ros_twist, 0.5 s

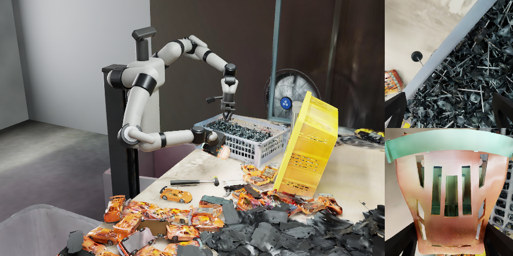R 344 28 115, 8 66 -75, 27 71 65, 59. L 323 241 199, -4 -14 -99, -32 94 -12, 80. Camera 806 -1664 864, -31 89 -34, 94 33 0

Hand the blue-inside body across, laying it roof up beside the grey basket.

right_twist: {linear: {x: -0.004, y: 0.060, z: -0.111}, angular: {x: -1.15, y: -0.20, z: 0.35}}
right_gripper: {position: 0.045}
left_twist: {linear: {x: -0.003, y: 0.025, z: -0.012}, angular: {x: 0.19, y: -0.05, z: -0.01}}
left_gripper: {position: 0.080}
